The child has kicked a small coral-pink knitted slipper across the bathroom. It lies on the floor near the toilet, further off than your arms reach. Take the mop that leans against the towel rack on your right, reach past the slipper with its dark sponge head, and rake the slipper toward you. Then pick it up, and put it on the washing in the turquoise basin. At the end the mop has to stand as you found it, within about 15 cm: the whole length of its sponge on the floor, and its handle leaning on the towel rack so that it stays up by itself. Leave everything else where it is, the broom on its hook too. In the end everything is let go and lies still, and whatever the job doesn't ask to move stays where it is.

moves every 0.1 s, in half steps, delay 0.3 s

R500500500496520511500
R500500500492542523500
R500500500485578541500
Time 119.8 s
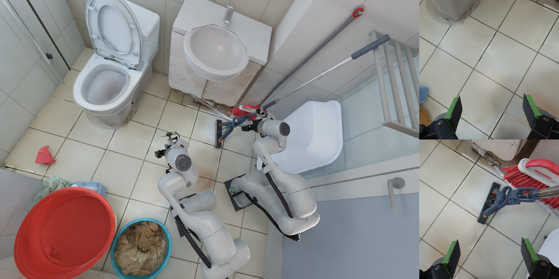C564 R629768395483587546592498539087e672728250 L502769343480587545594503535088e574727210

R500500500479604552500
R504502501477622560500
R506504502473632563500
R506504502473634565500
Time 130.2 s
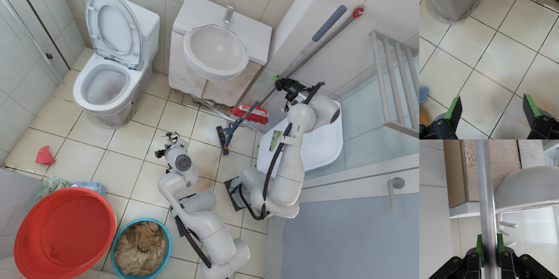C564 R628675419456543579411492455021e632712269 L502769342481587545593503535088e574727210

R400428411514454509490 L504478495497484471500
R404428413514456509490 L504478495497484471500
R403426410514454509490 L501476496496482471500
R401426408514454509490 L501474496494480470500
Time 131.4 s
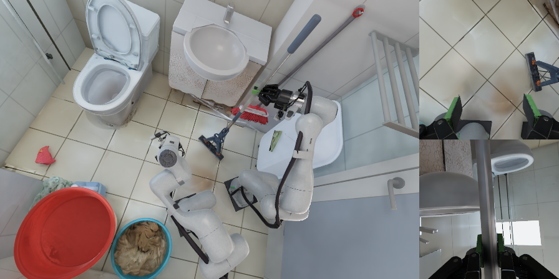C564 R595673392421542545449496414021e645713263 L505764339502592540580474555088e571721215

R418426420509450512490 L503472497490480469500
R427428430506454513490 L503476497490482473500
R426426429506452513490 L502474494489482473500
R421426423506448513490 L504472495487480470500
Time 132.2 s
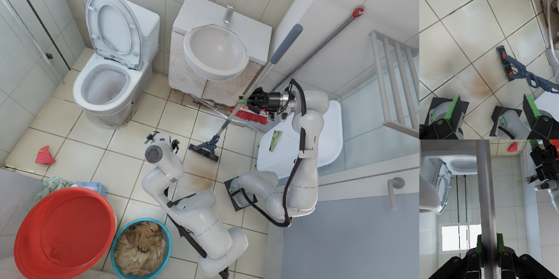C564 R576672375411543513484498401021e653710267 L507759337520592534561461569088e568716221

R433428427504454514490e528474565 L501472496487482472500
R426430421504448514490 L502470494485480469500
R443430429504456514490 L501474496488484474500
R439430427502452513490 L501472496486482474500
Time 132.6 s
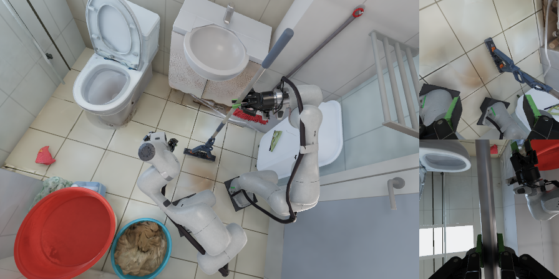C564 R567672368410543497503499400021e655708273 L508757336528591532550458576088e566713224

R434430423502448513490 L503470497483480471500
R427430412500440513490 L506466494480478467500
R420432410500438513490 L503464492479476465500
R415432410500436513490 L502462494477476464500
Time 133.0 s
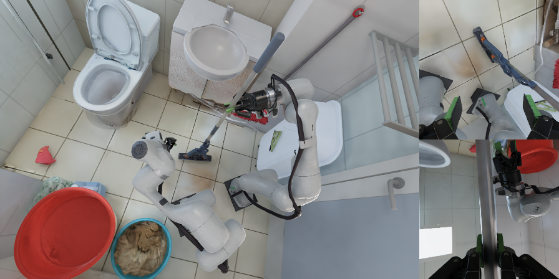C564 R560672360412543479522499403021e657705280 L509755335536589529538458582088e564710228

R415434410500436513490 L502462494475476463500
R421434412500440513490 L502462494474478465500
R426434416498442512490 L502462494472478465500
R435434420499446510490 L502462494472480467500
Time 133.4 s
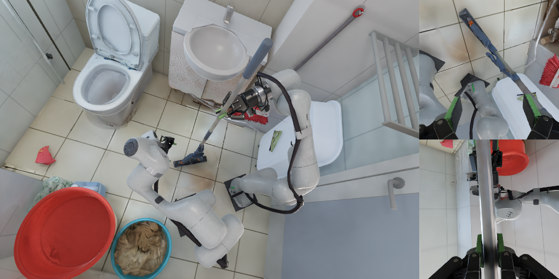C564 R550672350421543457547499412021e655702290 L510752333547585525522462590088e561708233

R441434422499448510490 L500462494472480467500
R448436426499452510490 L500462494471480468500
R451436429498454512490 L500462494469480468500
R458438434498458512490 L505464493469480468500
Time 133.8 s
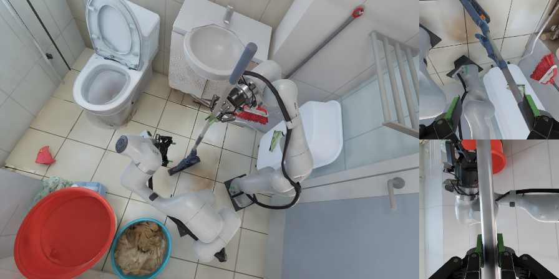C564 R540672342434543439568499426021e650700303 L512748331558579519507472596088e558705238

R461438435496460511490 L508468494469480468500
R468440440496466511490 L530490500474482472500
R475440444496468511490 L552512504477486475500
R483440452496476511490 L551516505485490482500
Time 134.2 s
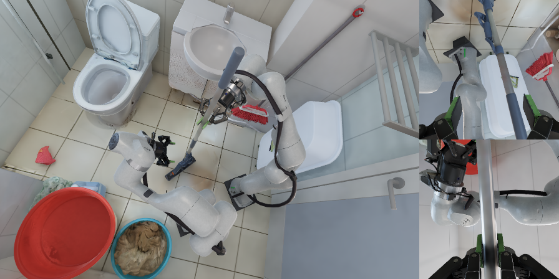C564 R533671336446544428580499440021e643700313 L513745330568572514494486599088e554703244

R489442454497478509490 L564532506489494488500
R493442455495482509490 L566538505496494492500
R496444456495484509490 L560534504499494497500
R496446456495486507490 L558532504503492499500
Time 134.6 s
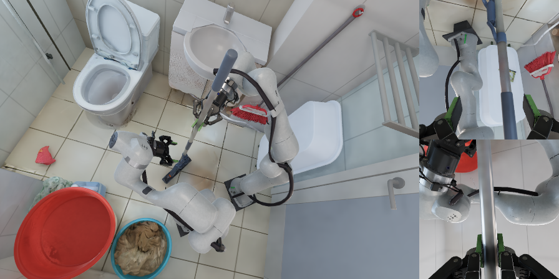C564 R528671332454544423586499449021e637701320 L518746330575566511488498599088e553702246

R498446457495488507490 L553526500502492501500
R498448457494488506490 L549522498504492501500
R500448460494490506490 L541516498504492501500
R499450461494490506490 L536512500504492501500
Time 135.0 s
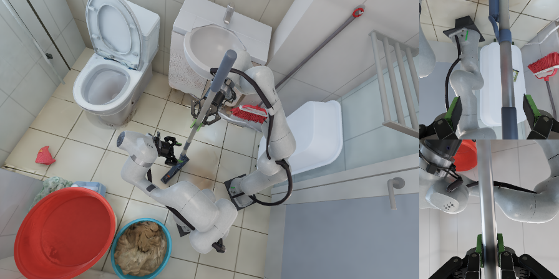C564 R527670331457544421588500453021e634702323 L524752332577564508489501599088e555702245

R501448462494492506490 L532510501504492501500
R503448463494492506490 L532510501504492501500
R503448461494492506490 L530510500504492501500
R503448461494492506490 L527506501504492501500
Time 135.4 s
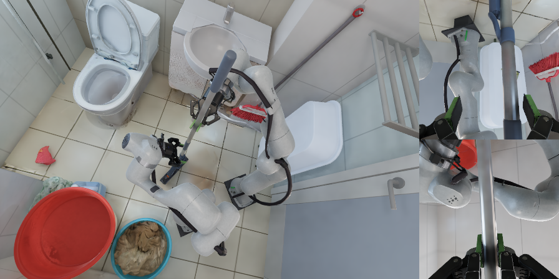C564 R527670331458544420589500454021e633703324 L529755332577564508489501599088e557703243

R502452465494494504490 L525506501503492503500
R502464475497496503490 L525506501503492503500
R502480488 L523502500501492503500
R500492500 L520500499502492501500
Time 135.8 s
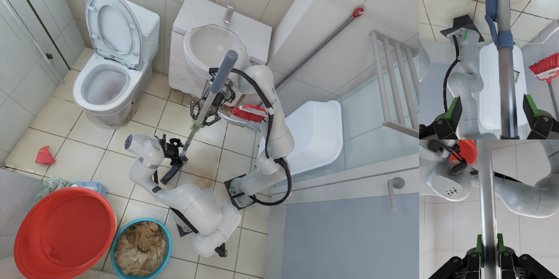C564 R527667328459542419590501456021e633703325 L531757332577564508489501599088e558704242

R498502506 L517498500504492501500
R498504506 L515496499504492501500
R499504504 L513496498504492501500
L513496498504492501500
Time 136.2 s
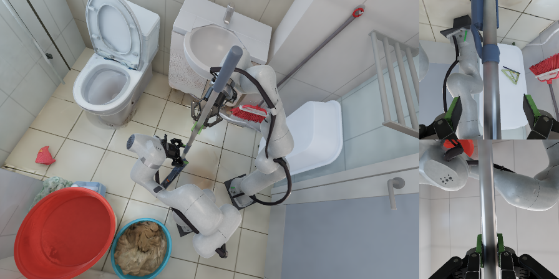C564 R527663326460541418590501457021e632703326 L532758332577564508489501599088e559704241

L511496498504494501500
L510498497
L507500498
hold
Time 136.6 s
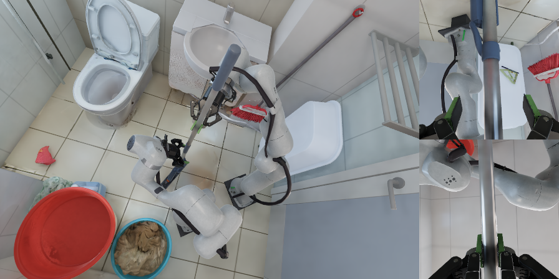C564 R527664326461540417590501457021e631704326 L533758332576564510487500599088e560704240

hold
L497500503
L497500503
L497500503
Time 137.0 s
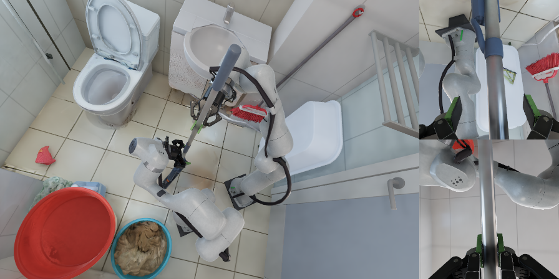C564 R527664326461540418590501457021e631704326 L534757332576564512485499599088e562706238

L497500503
L497500503
L497500503
L497500503
L497500503
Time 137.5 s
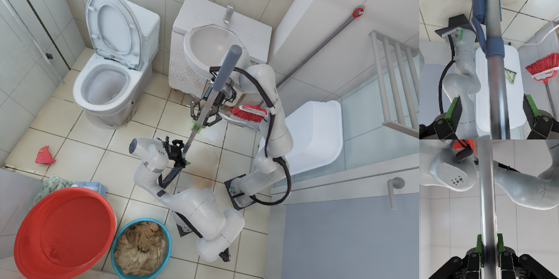C564 R527663326460541418591502458021e631704326 L534758332576564512485499599088e562706238

L497500503
L497500503
R499504502 L497498503
R499504502 L497498503
R499504502 L496496501
L497496501
L498496499
hold
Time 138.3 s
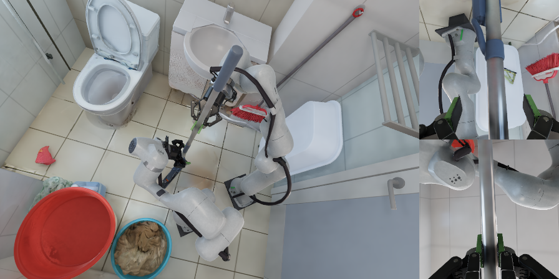C564 R527663326460541418590502457021e631703326 L534758332576564512485499599088e562705238

hold
hold
hold
hold
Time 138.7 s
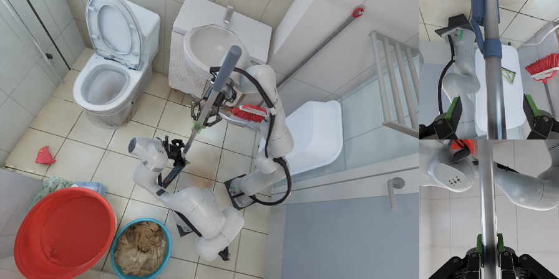C564 R527664326460541418590501457021e631703326 L534757332576564512485499599088e562705239

hold
L501500498500502500460
L501500498500502500460
L501500498500500500460
L499500497500500500460
L499500497500500500460
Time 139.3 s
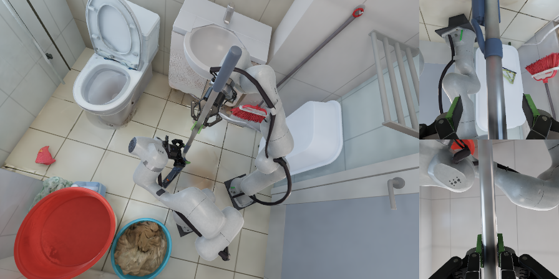C564 R527664326460541418590502457021e632703326 L534757332576564512485499599078e562705239

L499500497500500500460
L499500497498500499470
L498500499499500502478
L498500499499500502478
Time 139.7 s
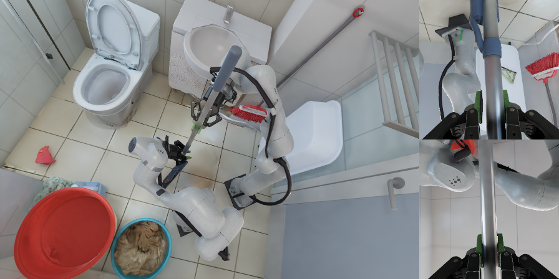C564 R527664326460541418590502457021e632703326 L534757332576564512485499599026e561705239

L498500499499500502478
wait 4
R505490485502498505490 L482492496504496508490
R508482471504494512490 L467484492506494513490
R516476450510490520490 L441474487511490523490
R522474433513486528490 L421468484517486529490
R527482425518484534490 L406468484523482536490
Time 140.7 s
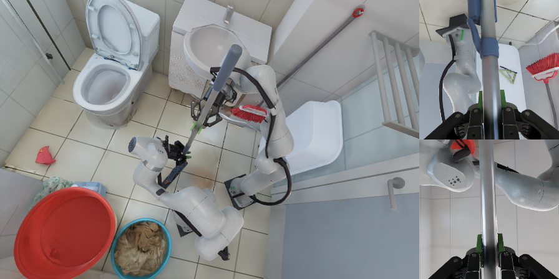C564 R527663326460541418590503457021e632703325 L533757332576564512485499599022e561705239

R533494420518480538490 L400472482526480539490
R530502432515482531490 L419478484522482533490
R530520439513484530490 L419488488522482533490
R530534447512482532490 L415494493524482534490
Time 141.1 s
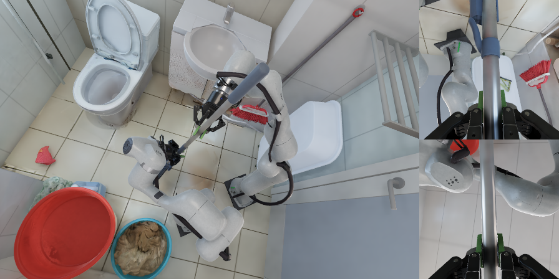C564 R529660319459542419591518463021e635702320 L522753331566573519482492598022e562706238

R527538454511484529490 L422498498523484531490
R526552463511482529490 L416504504524482534490
R527564467513482530490 L413508507524482534490
R525570471513482530490 L414510510524482534490
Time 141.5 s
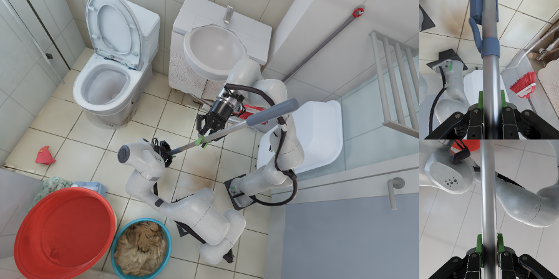C564 R532662311458543421589536472021e641700312 L510752330552580529477480595022e565707236

R523582478513482530490 L411516511524484534490
R519590483513484528490 L411518513524484534490
R517598489513484528490 L407520516524484534490
R516580491510488520490 L428512511520486526490
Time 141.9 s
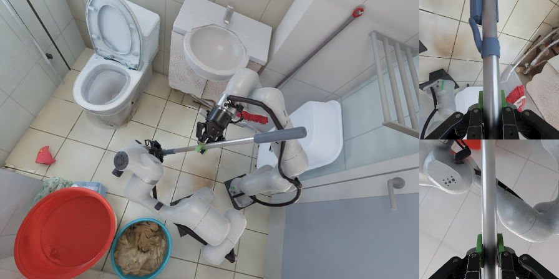C564 R532669307456543421584551481021e646699304 L497754332538584538475470592022e567707236

R510582495510488520490 L428512512520488526490
R504588499512488521490 L422514517520490526490
R499598504513486524490 L408516520522488529490
R499586502512488519490 L420508516518492526490
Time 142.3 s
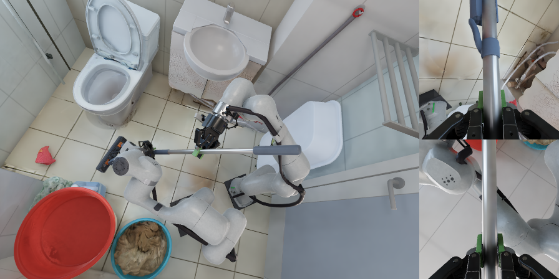C564 R532680307455541421578562488021e650700299 L485759334525585546474461588022e567707236

R492588504511488517490 L416510517517492523490
R488590504513490517490 L413510518517494523490
R483600507515488518490 L405512523518494526490
R488586504512490515490 L421502521517494523490
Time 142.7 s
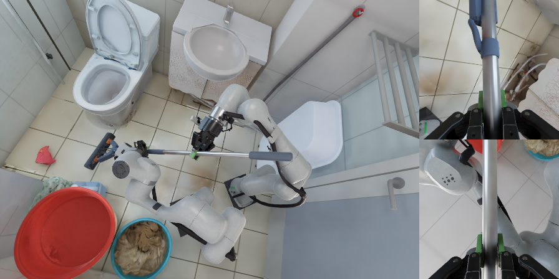C564 R530691308454540421571570493021e652700296 L475764337515585550474454585022e566706237

R486586504512490515490 L419502524519496524490
R482588504512490513490 L418502526520496522490
R473594505512488515490 L408502527519498524490
R480580503509488512490 L422496523518498521490
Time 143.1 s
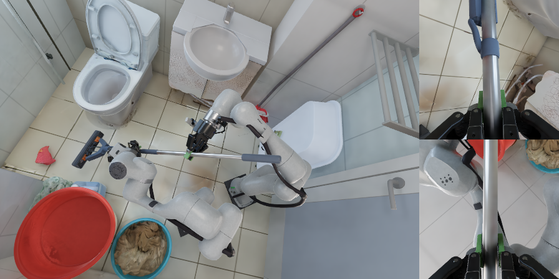C564 R525702311451538422565576497021e652700295 L465770339506585552476450583022e562704241

R473580505507486511490 L416496521516498521490
R468582508507486511490 L410496521516498521490
R459588509506486513490 L398496523517498523490
R466574505504486512490 L410486519515498522490
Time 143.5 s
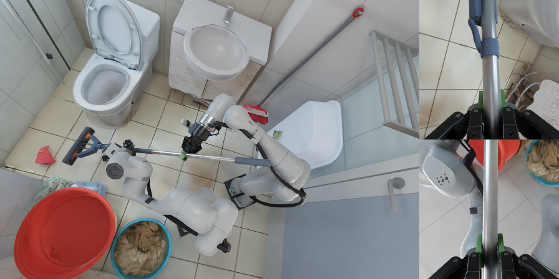C564 R520713312449539423560580500021e651700296 L455776342501583555478446582022e556702245

R461574507504486512490 L406486520513498522490
R459576509504486512490 L403484523513498522490
R450582510504486514490 L394486524515496524490
R460570505502486511490 L408478520513498522490
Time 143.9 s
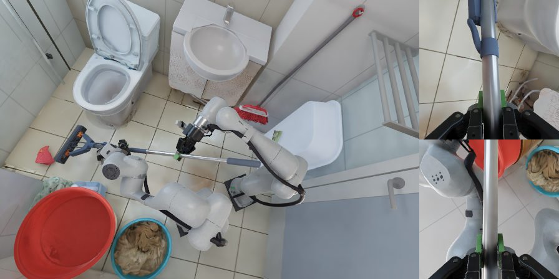C564 R514723315448538424556583503021e648700299 L446782344496582557480444580022e550701250

R455572507502486511490 L404482519513496522490
R452574509502486511490 L402482520513496524490
R445580510502486513490 L392482523515496524490
R453566507500486511490 L405474517513496522490
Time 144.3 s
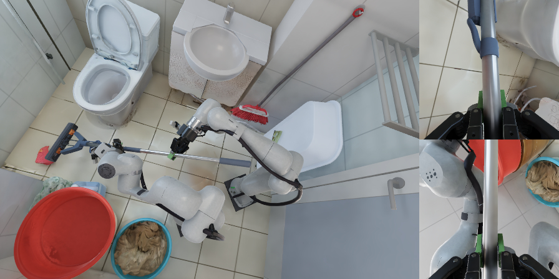C564 R508732318447537424551586506021e644700304 L436787347491581558483441579022e543700257

R449566512500486511490 L400476518511496523490
R444568514500484511490 L397476516511494523490
R437574516500484511490 L389478520513494524490
R447562511501484509490 L402472514512494521490
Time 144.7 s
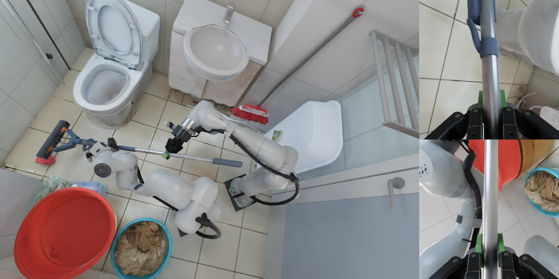C564 R501741321445536424547588508021e639700310 L427793350487579560485439578022e536700266

R445566512501484509490 L400476513510494520490
R441570515501482509490 L397476514512494521490
R437576516502482511490 L388476515511492523490
R450562508503482510490 L407468509510494520490
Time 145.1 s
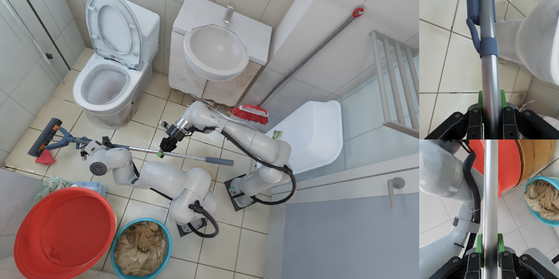C564 R493749324445534424543590508021e632702317 L417797353483578560487438577022e529702276

R447566511503482510490 L404470508510492520490
R444570510505482510490 L399472509512492521490
R445568506506482508490 L402468506512492521490
R440572508505482510490 L396472505510492520490
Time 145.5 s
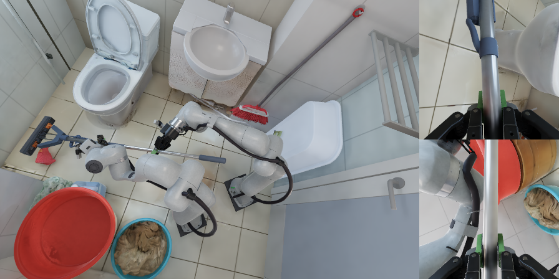C564 R486757329444531423540591508021e625705325 L408802357479577561489437576022e523706285

R440572508505482510490 L399472504510494520490
R449564505506482508490 L409468504510494519490
R454560503506482508490 L416464502510496519490
R460554499506482506490 L423460500510496519490
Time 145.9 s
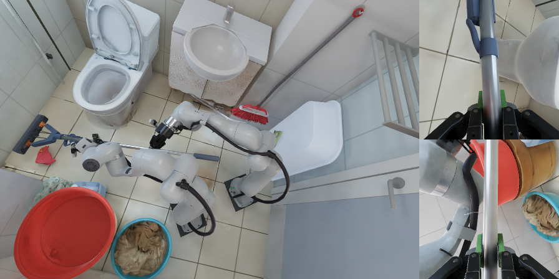C564 R479764332444530423536593510021e619709332 L399806360475575561489435576022e518710292

R465550496506484506490 L430456499510496519490
R473542492506484506490 L440450496509498516490
R478540490504484506490 L445448493509498516490
R481538489504484506490 L448446492509498516490
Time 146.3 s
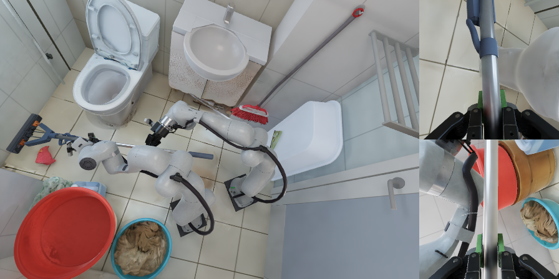C564 R473770335445529422534593511021e613714338 L391810362472574561490435575022e513714297

R483538488506484506490 L450446491511498517490
R483540488506484506490 L450446491511498517490
R486536485505484504490 L455446488510498514490
R486534486505484504490 L455446488510498514490
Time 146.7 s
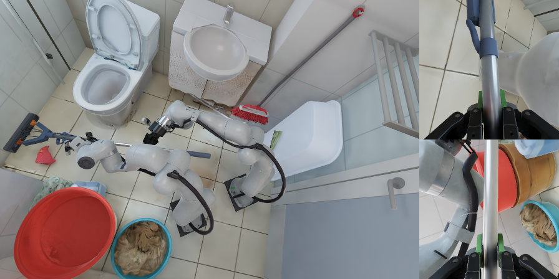C564 R470772337445528422533594511021e610717340 L388812363471574561490435575022e511717300

R486536486505484504490 L455446488510498514490
R490534486505484504490 L460444488510498514490
R493532485505486504490 L464444487510498514490
R496530482505486504490 L467442486510498514490
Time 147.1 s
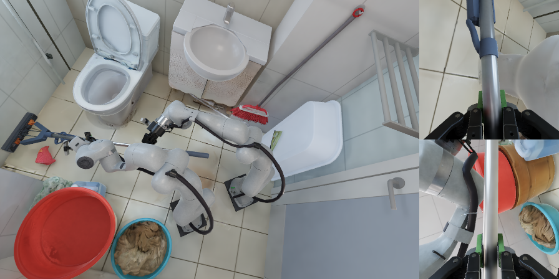C564 R468774338445528422532594512021e608719341 L386812364470573561491434575022e509718301

R498528482505486504490 L469440487510498514490
R499526480505486504490 L469438485510498514490
R499526480505486504490 L469438485510498514490
R500524483503486503490 L472442484508498513490
